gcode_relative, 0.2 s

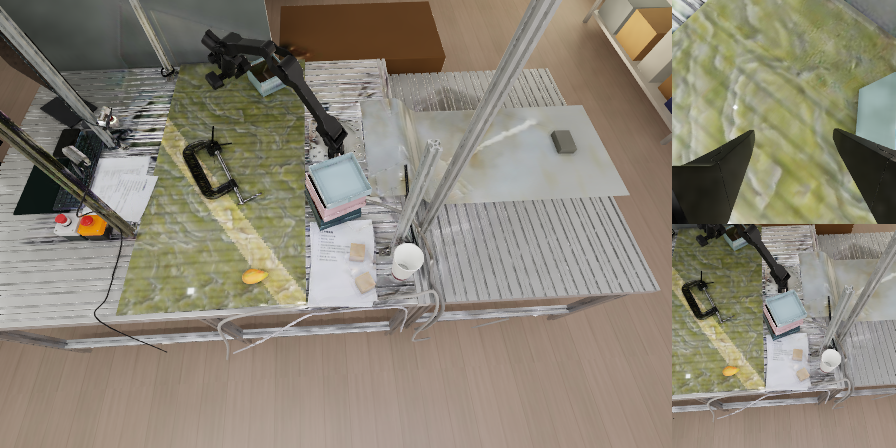R 453 -311 109, 31 -33 -89, -72 -69 0, 72. Camera 2 865 1084, 0 -45 -89, -100 0 0

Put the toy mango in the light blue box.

G91 G1 X40.9 Y65.8 Z-3.1 A0.0 B-0.6 C5.0 S71.6
